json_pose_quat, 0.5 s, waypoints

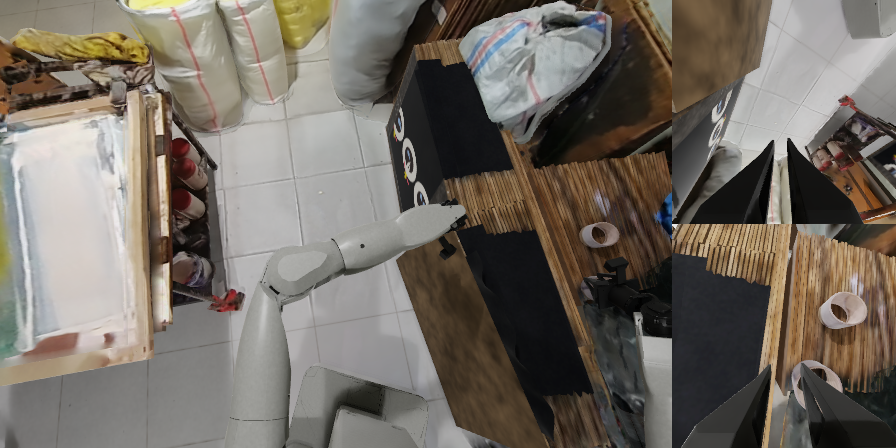R 659 -528 714, 56 19 -81, 49 -86 14, 35. L 678 -16 683, -1 23 -97, -77 62 15, 15. Base. Camera 317 123 1716, 30 11 -95, 26 -97 -3
{"right": {"position": [0.659, -0.528, 0.714], "rotation": [0.015, -0.913, -0.262, -0.311], "gripper": 0.035}, "left": {"position": [0.678, -0.016, 0.683], "rotation": [0.047, -0.423, 0.899, 0.107], "gripper": 0.015}, "base": [0.000, 0.000, 0.000]}

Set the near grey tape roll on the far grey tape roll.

{"right": {"position": [0.639, -0.574, 0.707], "rotation": [0.000, -0.909, -0.344, -0.234], "gripper": 0.037}, "left": {"rotation": [0.047, -0.422, 0.899, 0.107], "gripper": 0.014}}
